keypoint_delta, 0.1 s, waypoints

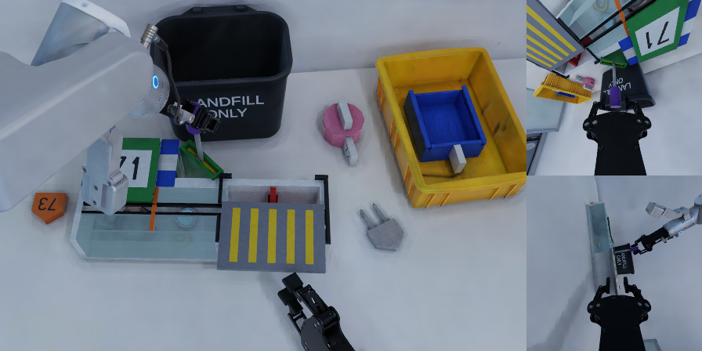R 36 666 229, -55 1 84, 11 -99 9, 31. L -87 568 424, 25 87 43, -86 -1 51, 38. Camera 744, 0 86 51, 100 0 0

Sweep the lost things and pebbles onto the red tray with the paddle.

R502505504501496500496504497 L501500500504501499496500503
